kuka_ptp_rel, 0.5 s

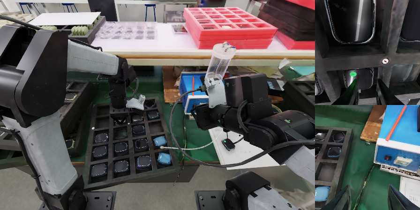R joints 19 38 31 -32 0 1, 240 -148 172, 74 25 -63, 31 -95 -1, 47. L joints -17 108 73 -62 -4 62, 296 149 48, -10 10 -99, -98 -19 8, 25. Camera -62 2 516, 69 -2 -72, -1 -100 1

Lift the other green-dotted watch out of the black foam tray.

R: GRIP(46.8)
L: PTP_REL {A1 -0.03, A2 -0.06, A3 -0.01, A4 -0.01, A5 0.00, A6 -0.03}
L: GRIP(24.4)
